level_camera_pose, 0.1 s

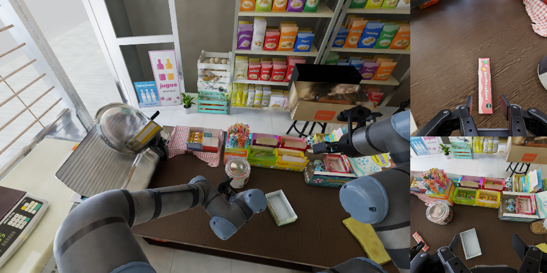R 407 532 427, -1 87 49, 100 3 -3, 88. L 48 883 393, -34 88 33, 69 0 72, 51. Camera 957, -2 72 69, 100 2 0
R602633357499587549600503497088 L512721348466588533569500572051

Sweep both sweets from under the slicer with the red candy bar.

L513730348464587534569500573052
